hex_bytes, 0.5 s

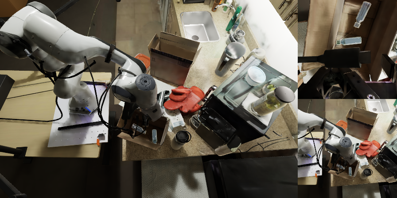R -13 792 285, -1 100 -3, 9 3 100, 57. Camera 1128, 0 89 45, 100 0 0

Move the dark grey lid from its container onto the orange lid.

86864AA5B7DE7F28498BA
